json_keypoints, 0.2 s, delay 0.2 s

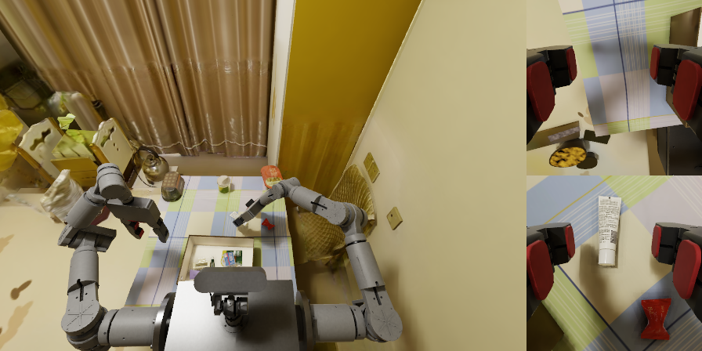R 588 8 546, 30 34 -89, 76 -65 0, 106. L 400 429 667, -1 0 -100, -20 -98 0, 106. Camera -122 -49 1695, 66 -4 -75, -2 -100 3
{"right": {"points": [551.6, -32.8, 652.7, 539.9, 49.2, 545.4, 635.2, -33.1, 546.0]}, "left": {"points": [400.7, 429.6, 787.5, 387.3, 367.6, 667.7, 412.5, 491.0, 667.3]}}

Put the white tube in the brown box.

{"right": {"points": [546.4, -23.8, 622.5, 536.3, 58.6, 515.3, 629.8, -25.9, 515.6]}, "left": {"points": [400.7, 429.5, 787.2, 387.2, 367.5, 667.5, 412.4, 491.0, 667.0]}}
